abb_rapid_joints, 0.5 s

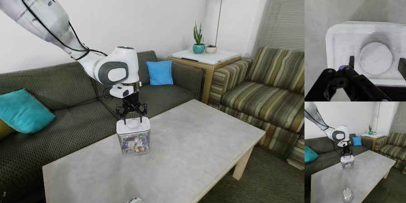R joints 33 74 -25 -75 39 141 119, 672 160 178, 0 1 -100, 80 -59 -1, 72. Camera 308 -325 616, 63 61 -48, 68 -73 -2
MoveAbsJ [33.0,74.2,-24.6,-74.7,38.8,140.7,119.2], vmax, fine, tool0;
g_MoveTo 72.1;

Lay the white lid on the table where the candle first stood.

MoveAbsJ [32.6,75.3,-24.5,-73.2,38.9,140.5,119.3], vmax, fine, tool0;
g_MoveTo 72.2;
